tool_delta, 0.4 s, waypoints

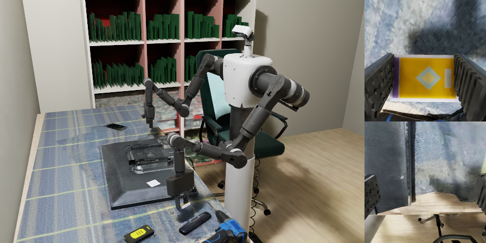R -229 784 2095, -2 100 -2, -34 1 94, 80. L 0 832 1210, 6 99 -15, 66 8 75, 46. Camera 903, 0 34 94, 100 0 0

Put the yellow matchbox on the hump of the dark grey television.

R500500500 L636486445518517487495
